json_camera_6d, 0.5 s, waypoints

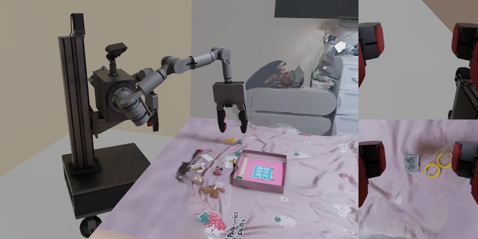R 317 57 2050, 15 91 39, -91 -3 42, 106. L -212 60 2805, 2 94 34, 38 30 -87, 106. Base. Head -52 38. Camera 859, 0 -94 -34
{"right": {"position": [0.317, 0.057, 2.050], "rotation": [-0.391, 0.417, -0.820, -0.908, -0.029, 0.418], "gripper": 0.106}, "left": {"position": [-0.212, 0.060, 2.805], "rotation": [0.924, -0.149, 0.352, 0.382, 0.305, -0.873], "gripper": 0.106}, "base": [0.000, 0.000, 0.000], "head": [-0.908, 0.662]}

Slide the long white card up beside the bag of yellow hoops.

{"right": {"position": [0.198, 0.098, 1.903], "rotation": [-0.740, 0.256, -0.622, -0.670, -0.205, 0.713], "gripper": 0.106}, "left": {"position": [-0.212, 0.060, 2.805], "rotation": [0.924, -0.150, 0.352, 0.382, 0.305, -0.872], "gripper": 0.106}, "base": [0.000, 0.000, 0.001], "head": [-0.907, 0.662]}
